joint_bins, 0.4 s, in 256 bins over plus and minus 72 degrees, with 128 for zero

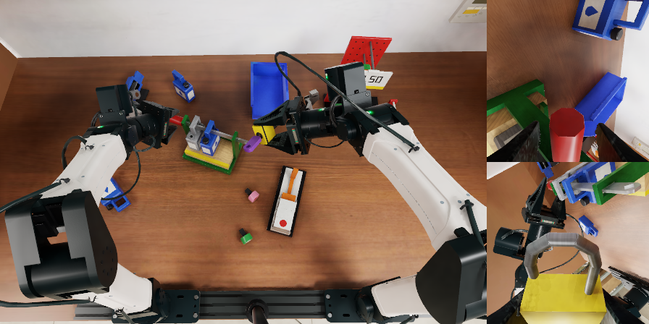R joints 15 96 76 -32 -57 72, 349 -4 237, 10 90 -43, -53 -32 -78, 44. L joints 8 102 65 -15 29 -68, 449 224 119, 60 -41 -69, 66 -24 72, 42. Camera 56 36 790, 37 1 -93, -1 -100 -1

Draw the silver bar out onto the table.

128 128 128 128 128 128 84 128 128 127 129 128 128 21
